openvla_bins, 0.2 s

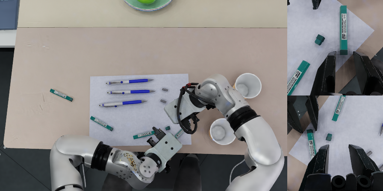R 83 59 811, -49 48 73, -55 -82 17, 27. L 77 137 838, 50 -32 81, 69 71 -15, 23. Camera 864, -5 -18 -98

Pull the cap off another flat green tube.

128 128 128 128 128 128 86 128 128 128 128 128 128 75
